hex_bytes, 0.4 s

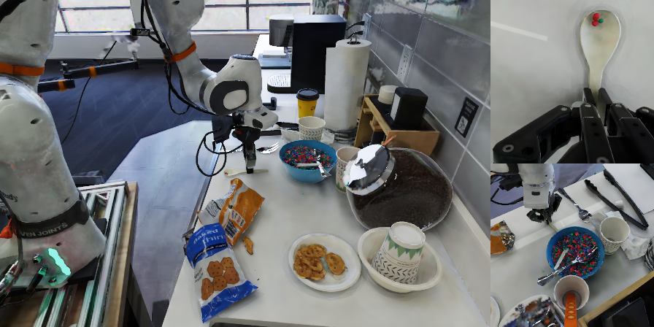R -6 543 780, 0 100 0, -11 0 99, 11. Camera 557, -2 56 83, 100 4 0

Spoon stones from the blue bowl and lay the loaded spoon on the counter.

8067F680181A80C7FAB00
